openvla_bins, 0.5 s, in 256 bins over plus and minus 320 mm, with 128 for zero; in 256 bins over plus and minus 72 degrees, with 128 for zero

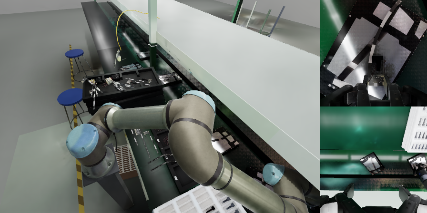R 405 444 -38, 44 48 76, -40 -65 64, 88. L 524 459 677, 0 69 72, 100 1 -1, 33. Camera 830, 0 -70 -72

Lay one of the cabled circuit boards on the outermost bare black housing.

128 128 128 128 128 128 255 128 128 128 128 128 128 135
